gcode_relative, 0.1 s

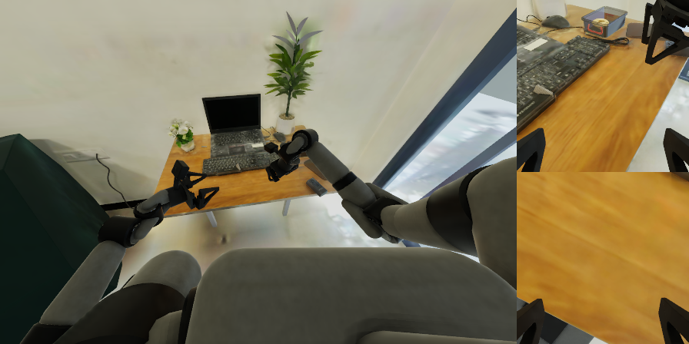R 515 -24 94, 28 22 -93, 62 -78 0, 76. L 407 226 169, 66 -71 -26, -73 -68 0, 80. Base. Camera 64 58 576, 70 0 -72, 0 -100 0

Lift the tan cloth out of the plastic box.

T1 G91 G1 X0.0 Y0.0 Z0.0 A0.0 B0.0 C0.0 S76.9
T2 G91 G1 X0.0 Y0.0 Z0.0 A0.0 B0.0 C0.0 S80.3
M100 (base) 4.7 -0.6 -0.2
